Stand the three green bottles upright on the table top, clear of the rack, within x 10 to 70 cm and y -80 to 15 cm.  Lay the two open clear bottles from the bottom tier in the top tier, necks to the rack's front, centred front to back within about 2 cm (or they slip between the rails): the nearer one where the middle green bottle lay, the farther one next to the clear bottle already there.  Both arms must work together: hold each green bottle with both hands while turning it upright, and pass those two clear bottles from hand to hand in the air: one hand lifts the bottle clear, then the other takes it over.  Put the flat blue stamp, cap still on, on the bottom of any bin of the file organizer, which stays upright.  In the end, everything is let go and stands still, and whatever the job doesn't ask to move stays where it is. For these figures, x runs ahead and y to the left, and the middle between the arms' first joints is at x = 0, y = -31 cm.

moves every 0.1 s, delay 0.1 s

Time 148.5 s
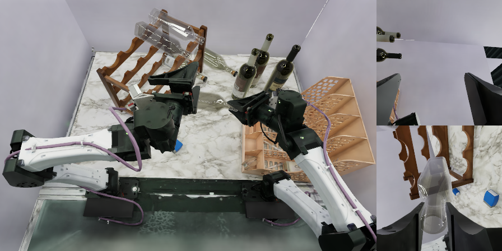C562 R539644348447537576526593473029 L504599339518497598488401499085

R492385497515494524490 L510507504500499508500
R493386496515494524490 L512509504499499509500
R494398494515494522490 L512509503499500508500
R494410491514495520490 L508508502499500506500
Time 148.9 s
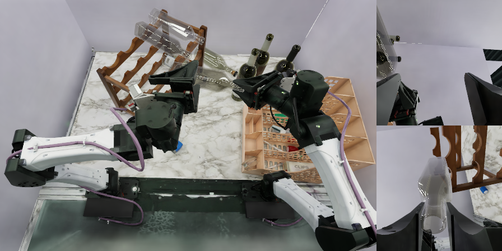C562 R538617351442523578514597482029 L505599340515497599489401498085

R495432489512495517490 L503506501499500505500
R495446488511496514490 L500503500
R496456488510496513490
R497457489511497512490
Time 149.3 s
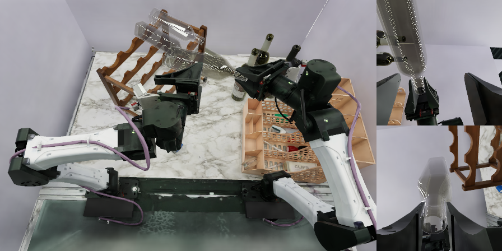C562 R537608352440518578508598484029 L506601340515498599494400499085

R497456489511497512490
R497456489511497512490
R497457490512497511490
R498459491512497509490
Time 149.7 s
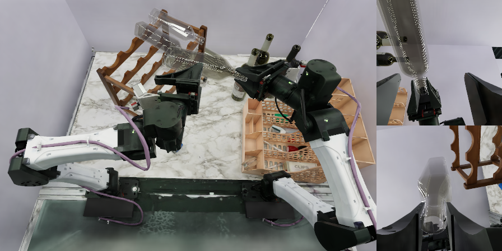C562 R537608351439517577505598482029 L506601340515499599495400499085

R499463492513498508490
R500470495512499505490
R501480499509500503490
R501489503506501501490
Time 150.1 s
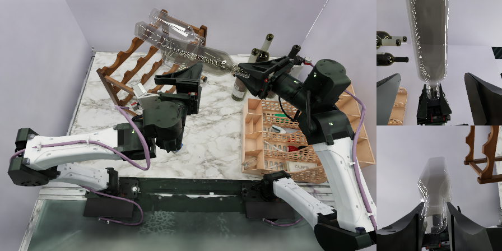C562 R536600348435507576499599490029 L506601340515499599495400499085

R501496506503502500490
R501501507
R501504507
R501505506
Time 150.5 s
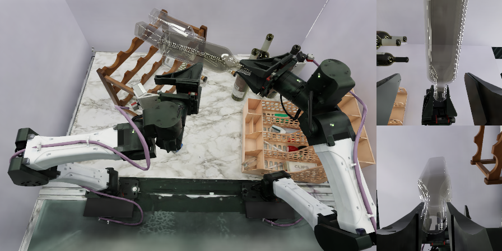C562 R536596348435502576498600495029 L506601340515499599495400499085

R501506505
R501505504
R501504502
R500504501
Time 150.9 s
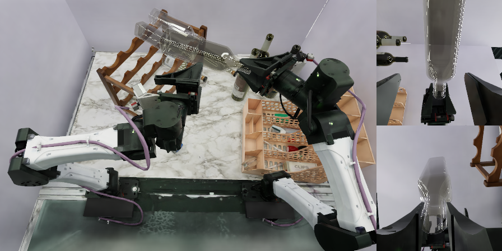C562 R536597349436503577498600494029 L506601340515499599495400499085

R500504500
R500504500
R500503500
R499503500
R499503500
